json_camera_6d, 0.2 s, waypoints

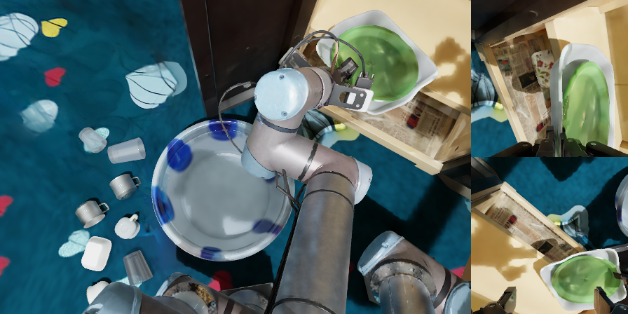R 463 -111 523, -10 -23 97, -99 15 -7, 87. L 243 -170 724, 59 -24 77, 56 -57 -60, 7. Camera 1101, 0 -25 -97
{"right": {"position": [0.463, -0.111, 0.523], "rotation": [0.134, 0.961, 0.241, -0.986, 0.154, -0.066], "gripper": 0.087}, "left": {"position": [0.243, -0.170, 0.724], "rotation": [-0.587, -0.785, 0.197, 0.559, -0.570, -0.602], "gripper": 0.007}}

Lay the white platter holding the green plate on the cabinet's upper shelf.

{"right": {"position": [0.463, -0.111, 0.523], "rotation": [0.134, 0.961, 0.241, -0.986, 0.154, -0.066], "gripper": 0.088}, "left": {"position": [0.329, -0.242, 0.723], "rotation": [-0.707, -0.687, 0.169, 0.484, -0.644, -0.592], "gripper": 0.000}}
